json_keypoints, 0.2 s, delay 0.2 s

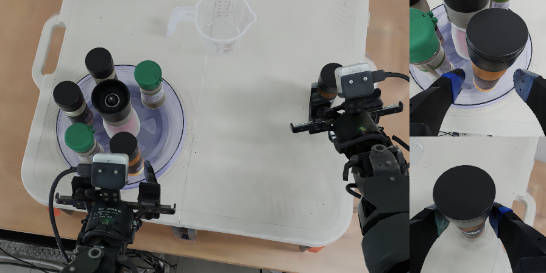R 429 -181 76, 81 31 -51, 35 -94 0, 38. L 253 106 82, 85 5 -53, 6 -100 1, 53. Camera 58 -42 911, 29 5 -96, 16 -99 0
{"right": {"points": [332.1, -217.5, 136.6, 418.5, -153.8, 75.9, 438.9, -207.6, 75.8]}, "left": {"points": [151.5, 99.9, 145.7, 255.4, 69.6, 82.3, 250.7, 142.2, 81.7]}}

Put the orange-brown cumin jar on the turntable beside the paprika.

{"right": {"points": [321.1, -190.8, 164.1, 407.1, -131.2, 104.5, 416.7, -148.6, 104.3]}, "left": {"points": [123.0, 98.2, 158.7, 226.3, 65.6, 94.7, 222.4, 141.2, 94.7]}}
